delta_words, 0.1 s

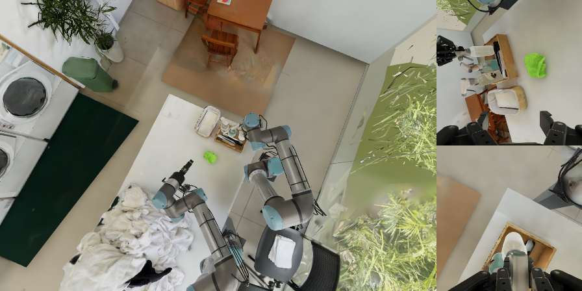R 178 1346 295, 0 100 0, 7 0 -100, 24. L -173 1246 76, 36 69 63, -52 70 -48, 74. Camera 1551, 0 99 15, 100 0 0

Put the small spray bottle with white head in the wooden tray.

R left 1 down 18 away 1 tipaway 0 close 24 L right 0 open 1
